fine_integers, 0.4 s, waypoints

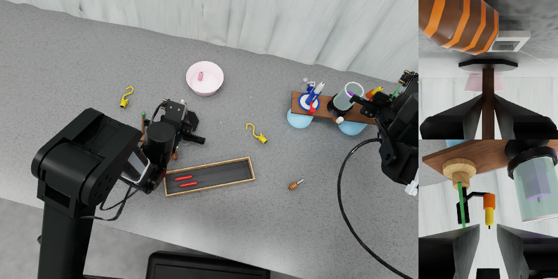R 502 -372 185, 84 -21 -49, 31 94 14, 20. L 466 110 49, 88 -20 -43, 22 98 0, 16. Camera 133 12 743, 36 2 -93, 11 -99 2
50207,-37230,18501,4135,20474,-492,1992,46578,10966,4929,2237,20085,-1423,1599

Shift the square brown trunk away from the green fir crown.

50213,-37224,18487,4189,20500,-467,1988,46645,11013,5117,2288,20059,-1413,2805
